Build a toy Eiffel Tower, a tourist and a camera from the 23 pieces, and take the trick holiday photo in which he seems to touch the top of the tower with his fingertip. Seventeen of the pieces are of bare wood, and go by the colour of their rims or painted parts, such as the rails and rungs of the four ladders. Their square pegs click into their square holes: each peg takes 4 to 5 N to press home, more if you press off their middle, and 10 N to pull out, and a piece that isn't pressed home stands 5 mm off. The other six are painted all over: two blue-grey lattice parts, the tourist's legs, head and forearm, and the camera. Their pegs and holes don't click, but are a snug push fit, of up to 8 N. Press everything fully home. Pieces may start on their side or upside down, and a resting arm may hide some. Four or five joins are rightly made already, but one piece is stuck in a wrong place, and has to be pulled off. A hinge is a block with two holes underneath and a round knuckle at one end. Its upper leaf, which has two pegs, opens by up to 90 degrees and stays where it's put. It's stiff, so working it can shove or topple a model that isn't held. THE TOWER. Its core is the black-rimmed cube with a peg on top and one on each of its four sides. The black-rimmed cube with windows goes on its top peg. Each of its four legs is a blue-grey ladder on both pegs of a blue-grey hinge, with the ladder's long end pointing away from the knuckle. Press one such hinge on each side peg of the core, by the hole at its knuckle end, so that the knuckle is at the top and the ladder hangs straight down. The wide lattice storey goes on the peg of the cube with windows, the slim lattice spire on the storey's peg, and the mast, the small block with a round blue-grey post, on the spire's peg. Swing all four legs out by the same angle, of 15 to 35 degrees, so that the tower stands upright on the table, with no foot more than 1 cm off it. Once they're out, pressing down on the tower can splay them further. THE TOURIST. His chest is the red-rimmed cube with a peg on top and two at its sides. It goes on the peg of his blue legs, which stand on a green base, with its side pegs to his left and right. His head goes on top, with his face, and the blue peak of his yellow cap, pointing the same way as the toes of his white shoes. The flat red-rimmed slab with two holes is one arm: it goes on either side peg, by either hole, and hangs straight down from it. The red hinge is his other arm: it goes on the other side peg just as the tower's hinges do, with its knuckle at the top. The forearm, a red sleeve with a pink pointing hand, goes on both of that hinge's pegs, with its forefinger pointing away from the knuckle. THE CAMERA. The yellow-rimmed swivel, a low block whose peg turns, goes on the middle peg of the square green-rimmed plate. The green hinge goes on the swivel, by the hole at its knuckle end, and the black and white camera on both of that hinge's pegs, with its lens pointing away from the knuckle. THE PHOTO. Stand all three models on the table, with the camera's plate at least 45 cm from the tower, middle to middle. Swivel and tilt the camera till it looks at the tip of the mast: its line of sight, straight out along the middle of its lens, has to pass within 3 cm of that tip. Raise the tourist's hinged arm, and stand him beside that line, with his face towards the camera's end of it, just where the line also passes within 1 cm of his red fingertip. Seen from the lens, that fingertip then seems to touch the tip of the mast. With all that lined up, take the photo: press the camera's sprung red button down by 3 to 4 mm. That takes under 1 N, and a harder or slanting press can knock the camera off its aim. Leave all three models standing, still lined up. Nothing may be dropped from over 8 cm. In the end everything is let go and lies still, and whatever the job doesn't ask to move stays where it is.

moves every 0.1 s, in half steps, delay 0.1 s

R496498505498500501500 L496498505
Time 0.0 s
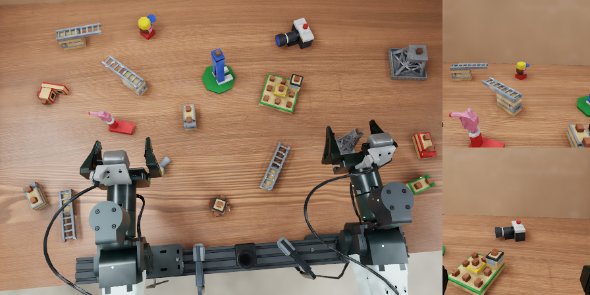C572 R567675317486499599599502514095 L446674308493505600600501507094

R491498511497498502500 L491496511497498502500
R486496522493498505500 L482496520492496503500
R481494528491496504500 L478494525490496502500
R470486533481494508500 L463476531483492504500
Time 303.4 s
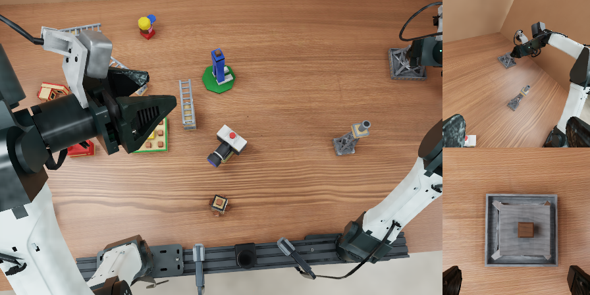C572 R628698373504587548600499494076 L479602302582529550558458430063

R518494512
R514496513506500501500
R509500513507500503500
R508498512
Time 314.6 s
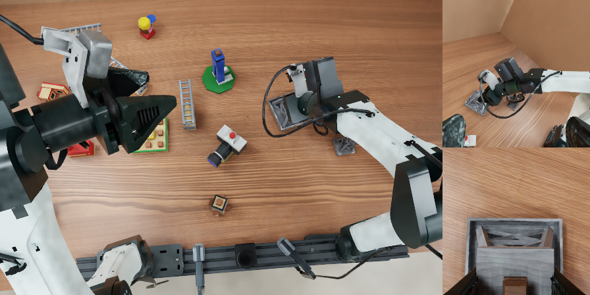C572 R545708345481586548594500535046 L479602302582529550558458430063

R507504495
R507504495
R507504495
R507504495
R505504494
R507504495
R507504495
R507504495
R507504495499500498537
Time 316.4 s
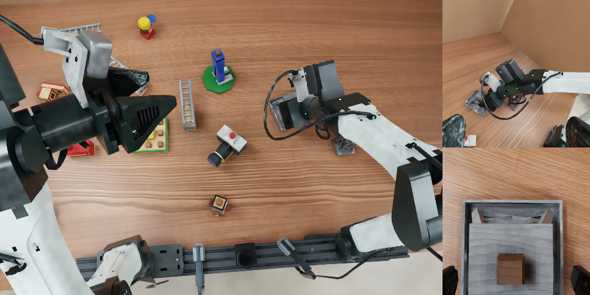C572 R547708340484588544594500535081 L479602302582529550558458430063

R502394496514486493500
R499408498510476483500
R502440496502470474500
R504460495499468471500
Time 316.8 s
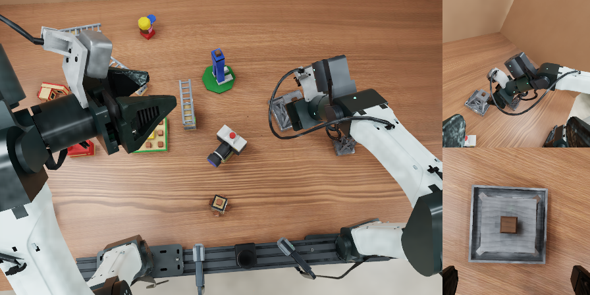C572 R550698335488590541591493541081 L479602302582529550558458430063

R505468497498466470500
R507474495497464468500
R506474498496462469500
R505476497496462469500
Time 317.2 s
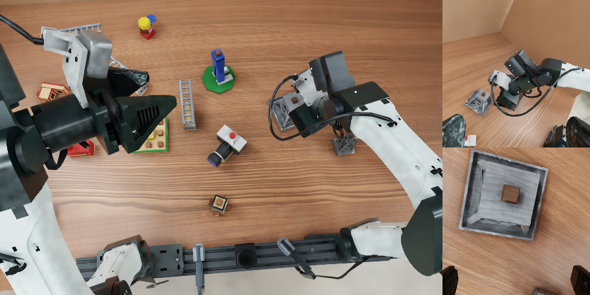C572 R553697331498594533581482556081 L479602302582529550558458430063

R505476497494462470500
R505478497494460470500
R504478499493460473500
R504480499492460471500
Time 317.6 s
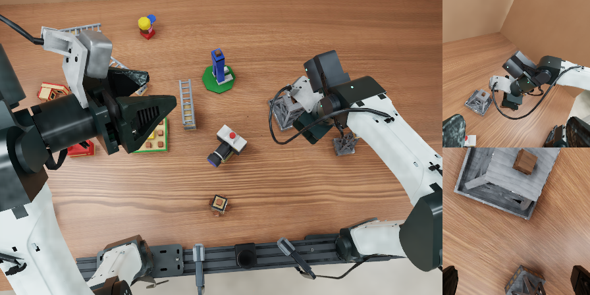C572 R557697327507596526567476571081 L479602302582529550558458430063

R504480499492460471500
R504482499491460472500
R506484498489460474500
R506486498489458474500
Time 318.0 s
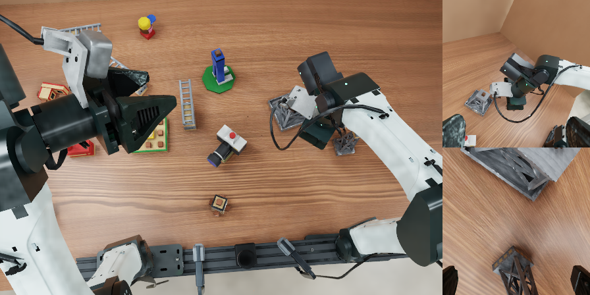C572 R560697323519596518546475585081 L479602302582529550558458430063

R506488498489458474500
R506488498487458475500
R507492495486458476500
R507494495486458476500
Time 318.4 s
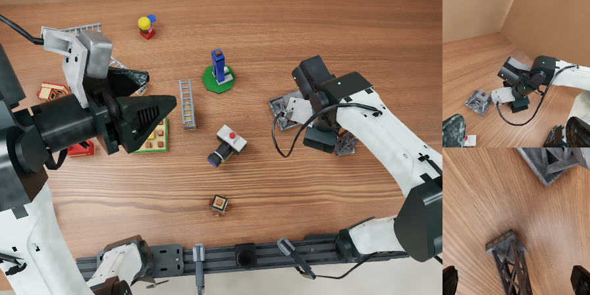C572 R563698321527595515529477593081 L479602302582529550558458430063

R507496493483458475496
R508502487479460473500
R510508486477460474500
R510510486477460474500
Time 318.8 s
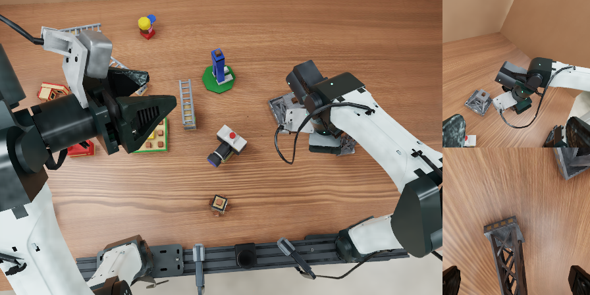C572 R565698319536592512509484598078 L479602302582529550558458430063

R511514485477460474500
R510518486478460476500
R510520490482470481500
R511520495486478487500
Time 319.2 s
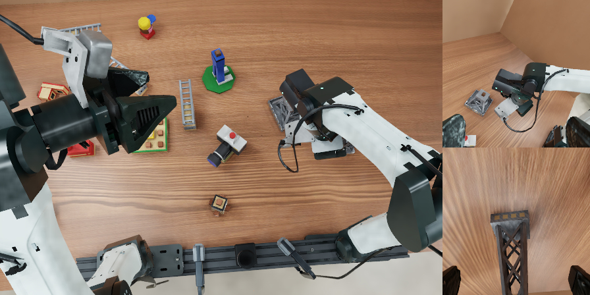C572 R568702316546589508490496599078 L479602302582529550558458430063

R507518500493486493500
R507514500494490495500
R506510501495492496500
R505512504495494496500
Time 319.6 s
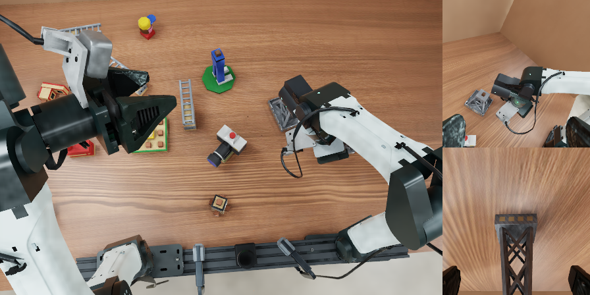C572 R569704315547588508485498599078 L479602302582529550558458430063

R505514504496496498500
R509514503
R507508503
R504504502
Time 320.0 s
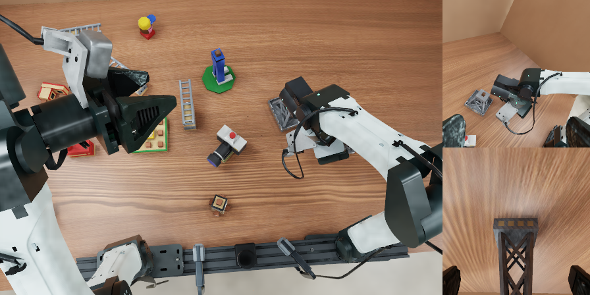C572 R570706316547588508484499599078 L479602302582529550558458430063

hold
hold
hold
hold
hold
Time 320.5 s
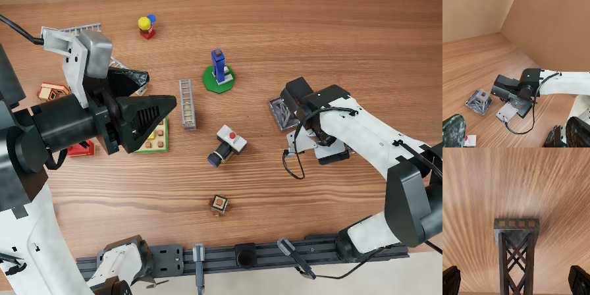C572 R570706316548588508484500599078 L479602302582529550558458430063

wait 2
R498498504
R498498504
R498496504
R498496504
R498496504
R508512504
R517528503499500498500
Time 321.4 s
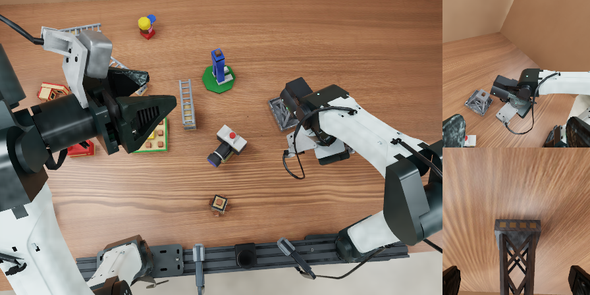C572 R570707316547588508484500599078 L479602302582529550558458430063

R526540499
R527542493495498496500
R520528494
R515522494
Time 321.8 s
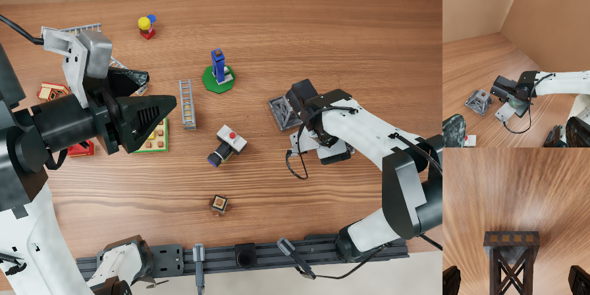C572 R574713317548587508484500599078 L479602302582529550558458430063

R512520496
R512520496
R511518495
R509516496
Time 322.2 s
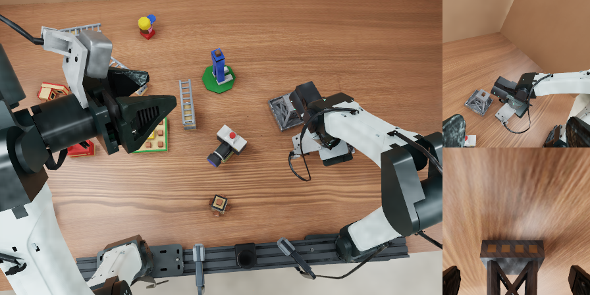C572 R576716318548587508484500599078 L479602302582529550558458430063

R509516496
R511516495
R508512494
R504508495500500500500
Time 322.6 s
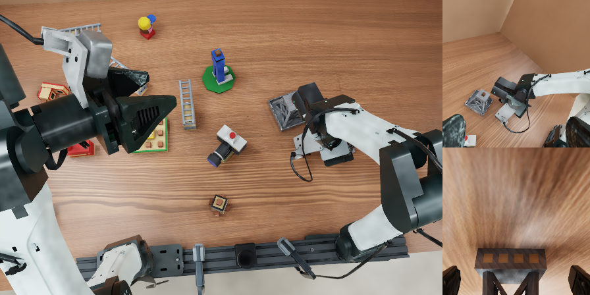C572 R577718318548587508484500599078 L479602302582529550558458430063

R501506497
R499504496
R501502494
R501502494
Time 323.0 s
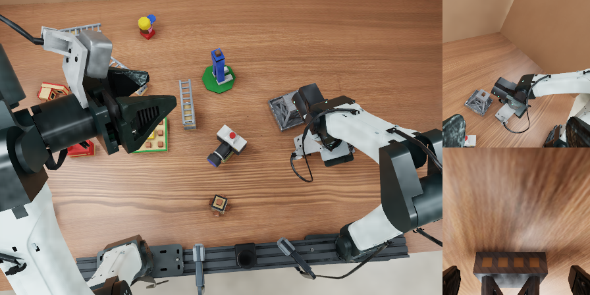C572 R577719318548587508484499599078 L479602302582529550558458430063

R501502494
R501502494
R501502494
hold
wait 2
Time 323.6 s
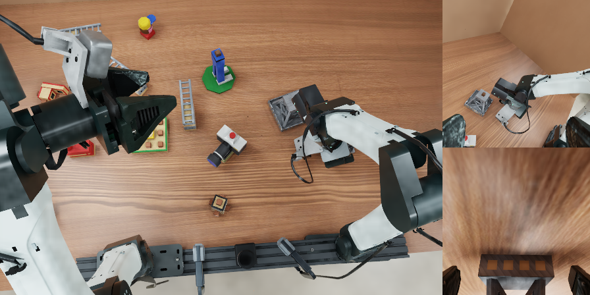C572 R577719317548587508484500599078 L479602302582529550558458430063

hold
R499498503500500500460
R498498501500500500460
R499498503500500500475
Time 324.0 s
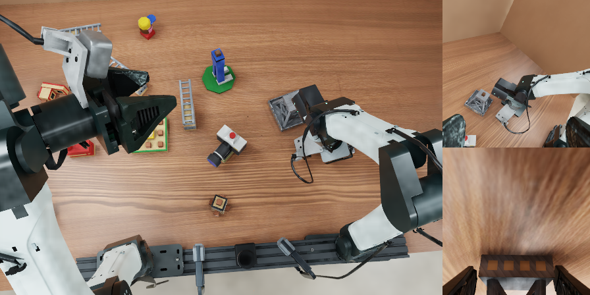C572 R577719317548587508484500599045 L479602302582529550558458430063

R499498503500500500486
R499498503500500500486
R499498503500500500486
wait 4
R498498504
R498498504
R498498504
R498498504
R498498504
R498498504
R498498504
R498498504
hold
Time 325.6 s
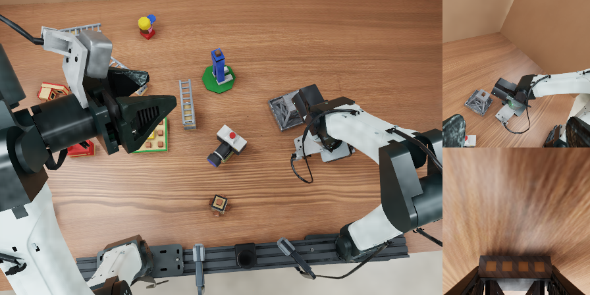C572 R577719317548587508484500599045 L479602302582529550558458430063

hold
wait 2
R499478506503500501490
R500456510506502501490
R494434512508500502490
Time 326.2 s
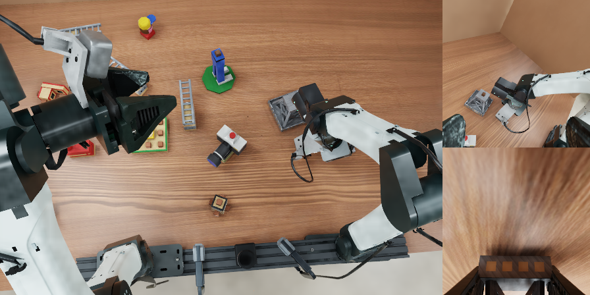C572 R577717317549587506484502599045 L479602302582529550558458430063

R487420514511498502490
R467416526511496505490
R447420536508494504490
R428424547509490506490
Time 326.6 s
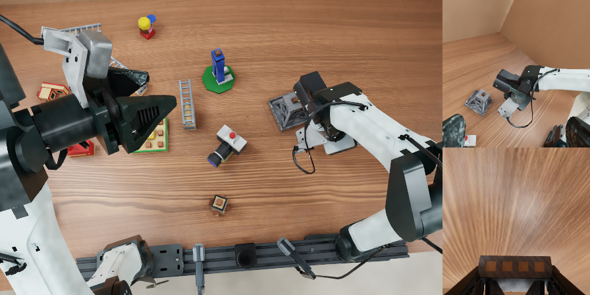C572 R574703320548587509481501598045 L479602302582529550558458430063

R419436551506490505490
R421452547503490505490
R424460545502492506490
R441470534502494506490
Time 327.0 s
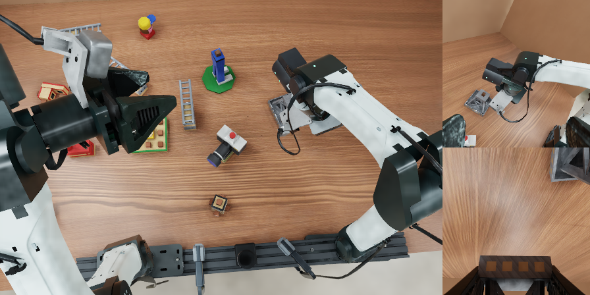C572 R561692331547587514474498597045 L479602302582529550558458430063

R437476536502492506490
R433478537501490504490
R435484533501492504490
R440496532501492504490
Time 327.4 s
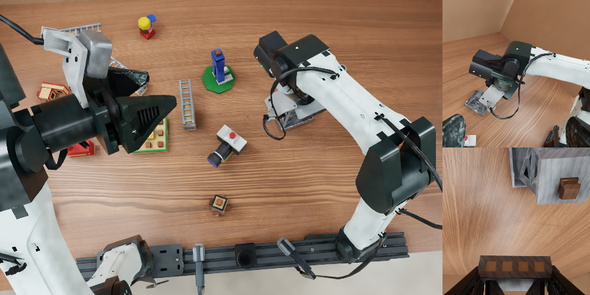C572 R552688338546587518469497595045 L479602302582529550558458430063

R446504530499492503490
R450508530498492501490
R463508516498492501490
R476518507
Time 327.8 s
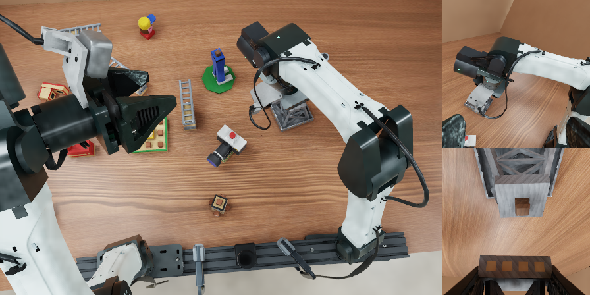C572 R546688343545587519467496594045 L479602302582529550558458430063

R484524501
R486528500
R491534494
R493538490493496497490
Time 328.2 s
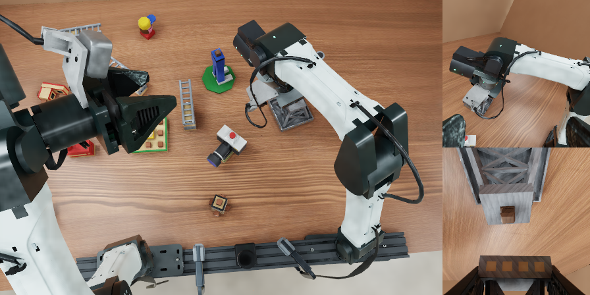C572 R545690344543587522466493594045 L479602302582529550558458430063

R494534487493496497490
R494534487493496497490
R494532487493496497490
R495532486493496497490
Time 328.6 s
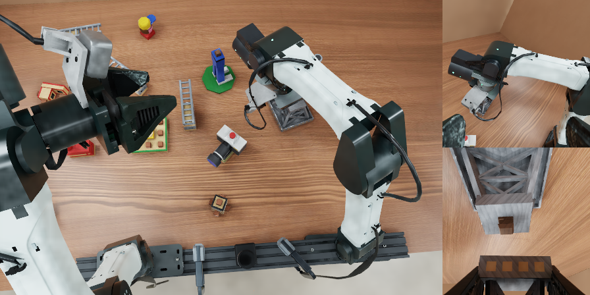C572 R545692345543587522466493594045 L479602302582529550558458430063

R495528486493496497490
R495524486493496497490
R495520489494496499490
R495520489494496499490
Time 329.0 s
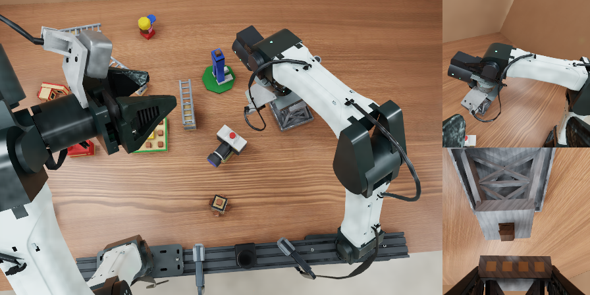C572 R544694344544587521466494594045 L479602302582529550558458430063

R498514490494496499490
R496512491
R496512491
R496510491
R496510491
R496510491
R496510491
R496510491
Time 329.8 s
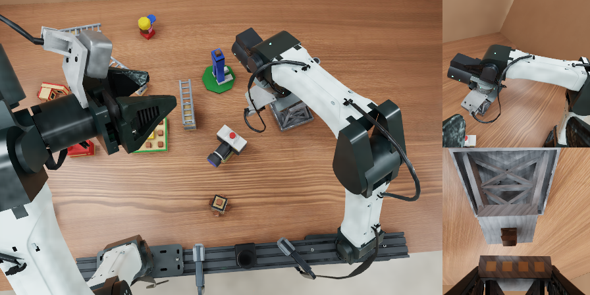C572 R545695344544587521465495594045 L479602302582529550558458430063

R495508493
R498504497
R499502498
hold
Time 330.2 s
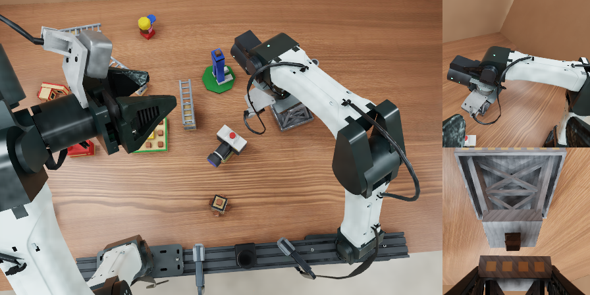C572 R544696343544587521464496593045 L479602302582529550558458430063

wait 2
R499506498
R500510500
R500512500497500499490
R500512500
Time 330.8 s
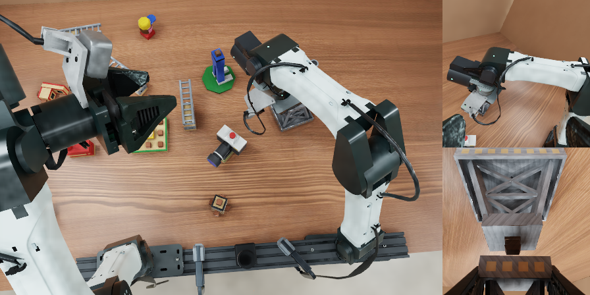C572 R544697343544588520464496593045 L479602302582529550558458430063

R500510500
R500506500
R500504500
hold
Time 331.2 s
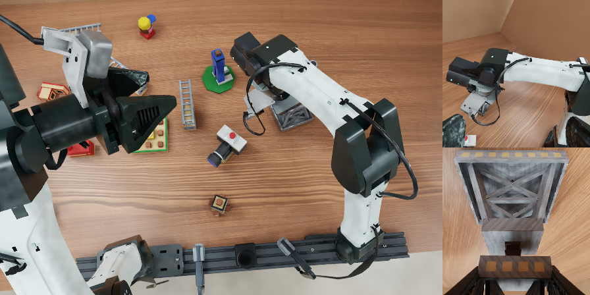C572 R544698343544588520464497593045 L479602302582529550558458430063

hold
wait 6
R502504499499500498490
R503508498496500498490
R503512498
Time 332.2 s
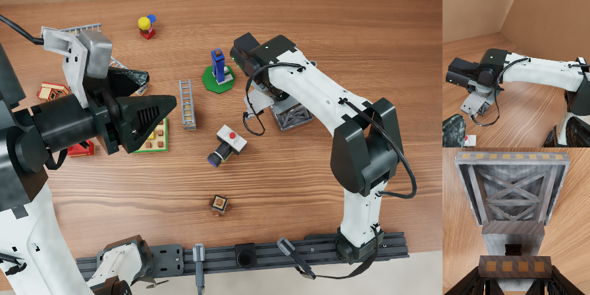C572 R544698343544588519464498593045 L479602302582529550558458430063

R503512498495500496490
R503510498495500496490
R503510498495500496490
R500502500
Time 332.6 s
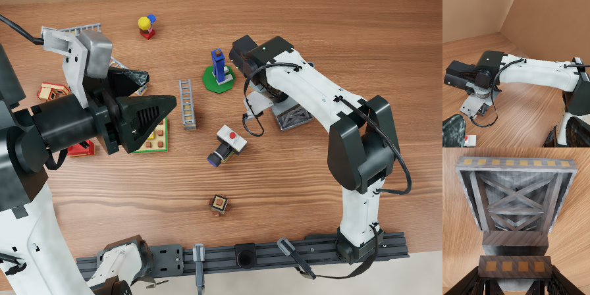C572 R544701343545587517464501593046 L479602302582529550558458430063

R501496502
R501496502
R501496502
R501496502
R501496502
R499496503
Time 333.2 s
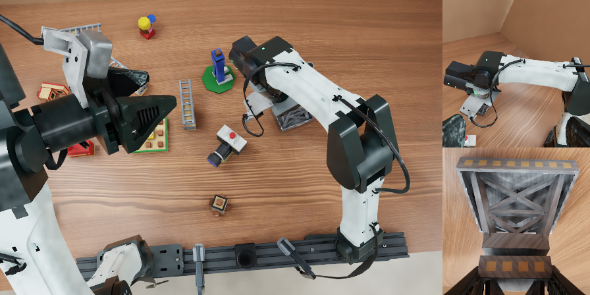C572 R544701343546587516464502593046 L479602302582529550558458430063

R499496503
R499496503
R499496503
R499496503
R499496503
R499496503
R499496503
R499496503
R496512498499500503490
R493528490495502506490
R493540483490502507490
R491550477487502509490
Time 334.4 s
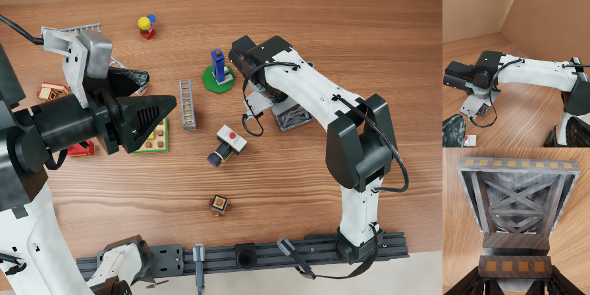C572 R544701343546587516464502593046 L479602302582529550558458430063

R489558471482502510490
R489562464478504510490
R489560464477504509490
R491558462477504509490
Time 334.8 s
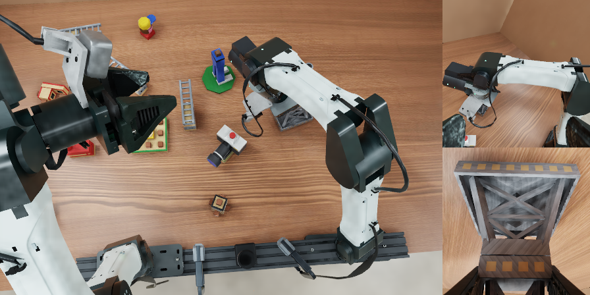C572 R544702343545588517464501593046 L479602302582529550558458430063

R496540473486502505490
R503518486494500502490
R506510491497500499490
R507500495502500499490
R507500495
R505502494
R505502494
R505502494
R505502494
R505502494
R505502494
R505502494
R505502494
R504502495
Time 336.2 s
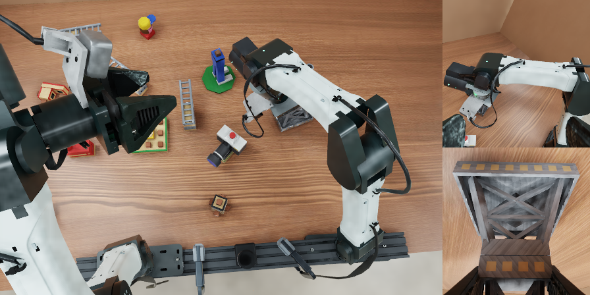C572 R544702343545587518464500593046 L479602302582529550558458430063

R502500496
R502502496
R502500496
R502500496
R502502496
R502502496
R502500496
R502502496
R502500496
R502500499
R500500500
R500500500500500500538
R499500503500500500538
R500500500500500500523
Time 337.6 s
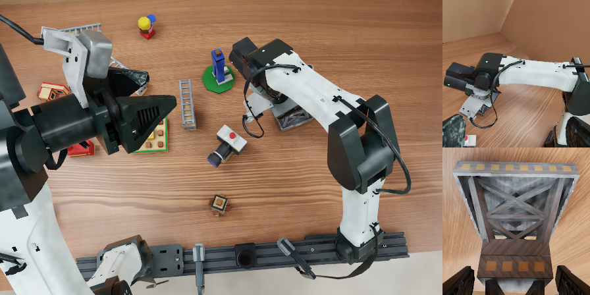C572 R544702343545587518464500593082 L479602302582529550558458430063

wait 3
R492486498
R484472494501504502500
R469456490499504503500
R451444493502504506500
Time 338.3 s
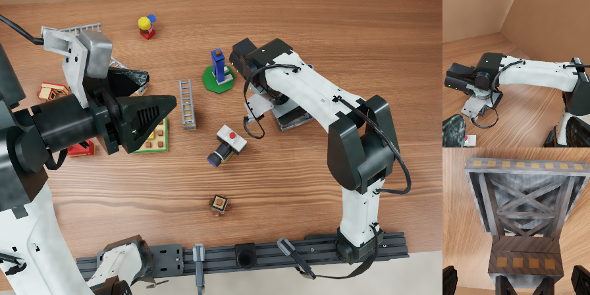C572 R544699341547587515464503593082 L479602302582529550558458430063

R431436475502494513500
R425434455498486518500
R425448438494478519495
R431452431496474522495
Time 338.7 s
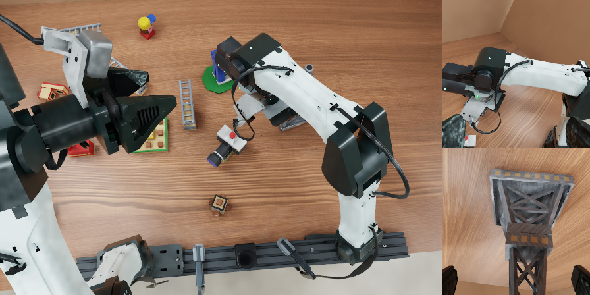C572 R534691334543589515457505590080 L479602302582529550558458430063

R447460444498478521500
R453472435493476517500
R454484430488474518500
R454488434489476515500
